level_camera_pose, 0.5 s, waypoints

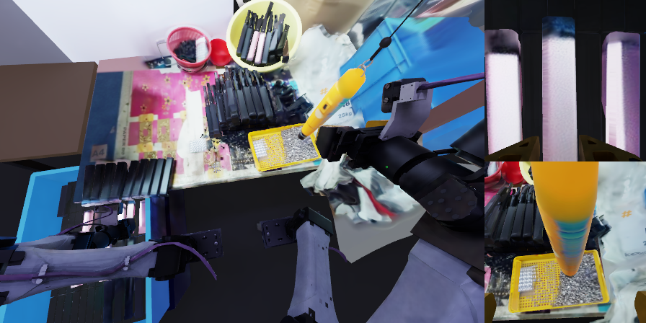R 229 262 175, -11 54 83, 99 -1 14, 93. L -404 733 2, 0 92 39, 98 -8 19, 23. Camera 565, 7 93 35, 100 -8 0
R557565294489554583599499514093 L399683251500592539598492519023

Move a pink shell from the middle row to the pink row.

L401684250501593537598491520038
